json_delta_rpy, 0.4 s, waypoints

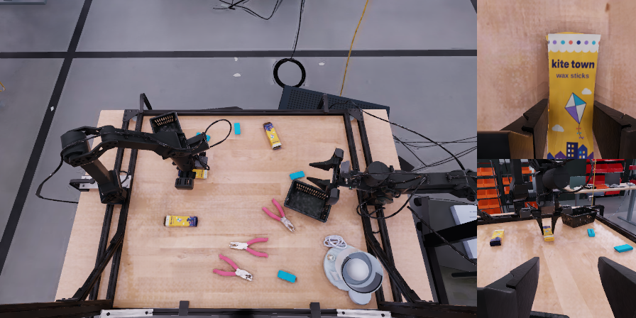R 42 -217 161, 24 97 -9, 97 -24 -4, 43. L 93 195 21, -2 -14 -99, -100 6 1, 31. Camera -303 11 1034, 41 1 -91, 1 -100 -1

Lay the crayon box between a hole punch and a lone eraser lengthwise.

{"right": {"position": {"x": -37.5, "y": 16.8, "z": 11.0}, "rotation": {"roll": -21.1, "pitch": -19.0, "yaw": 17.3}}, "left": {"position": {"x": -1.9, "y": -6.3, "z": 46.0}, "rotation": {"roll": 0.4, "pitch": -0.7, "yaw": -10.0}, "grip": 0.28}}
